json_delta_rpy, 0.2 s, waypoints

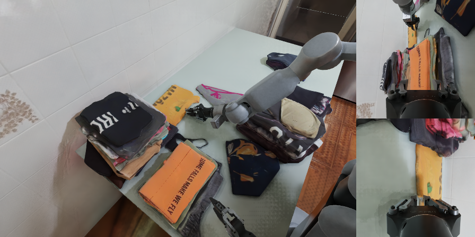R 717 10 13, 85 15 -51, 50 9 86, 16. L 308 319 131, 92 -18 -35, -36 -6 -93, 59. Camera 247 535 755, 48 -46 -75, -70 -72 0

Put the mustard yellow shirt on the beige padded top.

{"right": {"position": {"x": -0.2, "y": -2.0, "z": -0.9}, "rotation": {"roll": -0.2, "pitch": 0.0, "yaw": -0.1}, "grip": 0.00}, "left": {"position": {"x": 1.9, "y": -1.7, "z": 4.8}, "rotation": {"roll": -0.4, "pitch": -1.2, "yaw": 0.2}, "grip": 0.59}}
